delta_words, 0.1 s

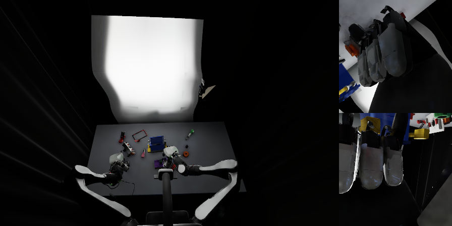R -6 1105 426, -66 75 -8, 13 1 -99, 66, tips 28 121 76, 32 30 84, 25 75 10, 40 75 -2, 55 74 -17. L -308 1159 414, 62 72 32, -46 1 89, 54, tips 33 -113 72, 34 -33 75, 16 -73 11, 30 -72 -4, 44 -72 -18. Camera 1192, 2 79 62, 100 -3 0

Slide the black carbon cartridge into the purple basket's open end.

R right 0 open 6t500499500i500500500 L right 4 down 10 near 1 tipaway 0 close 2t500500500i500500500
